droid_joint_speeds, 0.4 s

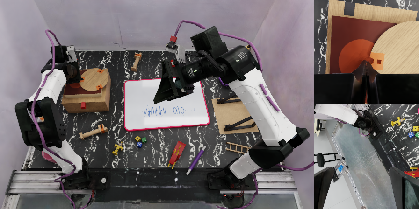R joints 37 89 114 -73 -45 21, 178 -12 389, -2 84 -54, 54 -44 -71, 91. L joints 10 99 78 -28 0 -1, 436 380 140, 63 11 -77, 18 -98 1, 0. Camera -168 12 930, 51 -1 -86, 0 -100 1

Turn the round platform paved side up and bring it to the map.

[0.00, 0.00, 0.00, 0.00, 0.00, 0.00, 0.00, -0.08, 0.01, 0.01, 0.00, -0.05, -0.06, 1.00]
